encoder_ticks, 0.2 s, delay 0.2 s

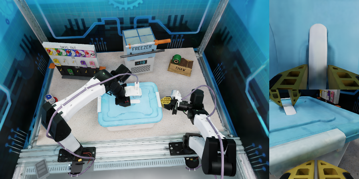R joints -8 56 17 3 -72 -33, 222 -174 157, 37 91 -17, 93 -38 -1, 0. L joints -47 95 91 -68 15 39, 217 12 195, 2 -38 -92, -100 -4 0, 24. Camera -183 2 945, 53 -3 -85, -5 -100 0
1958,2687,2246,2085,1226,1669,0,1515,3124,3079,1271,2219,2487,24

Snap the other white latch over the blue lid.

1914,2747,2310,1905,1149,1476,0,1512,3128,3085,1267,2214,2486,39
